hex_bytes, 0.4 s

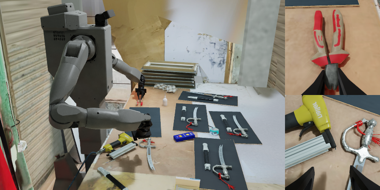R -23 812 1477, -19 79 58, 94 -2 34, 51. L -22 895 2357, -8 61 -79, -100 -3 8, 19. Camera 914, 0 34 94, 100 0 0

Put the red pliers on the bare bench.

4314365D890076D6A76BC7B07EA83680A7FD80AFFF
